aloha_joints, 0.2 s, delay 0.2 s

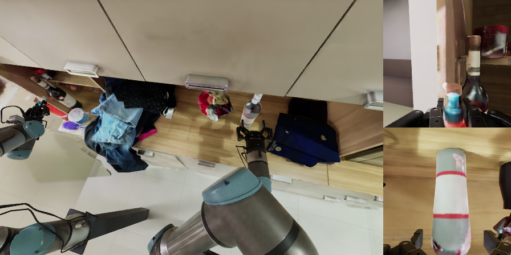R joints 50 -49 123 -236 -43 -13, 665 -442 162, 97 13 -21, -14 99 0, 87. L joints 115 -72 114 -36 95 1, 564 693 194, 93 34 -11, 35 -94 0, 30. Camera 306 -318 876, 35 19 -92, 22 -97 -12
[2.006, -1.263, 1.994, -0.623, 1.651, 0.012, 0.34, 0.865, -0.852, 2.139, -4.119, -0.754, -0.227, 0.99]

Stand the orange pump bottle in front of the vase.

[2.006, -1.319, 1.968, -0.544, 1.652, 0.012, 0.10, 0.865, -0.852, 2.139, -4.119, -0.754, -0.227, 1.00]
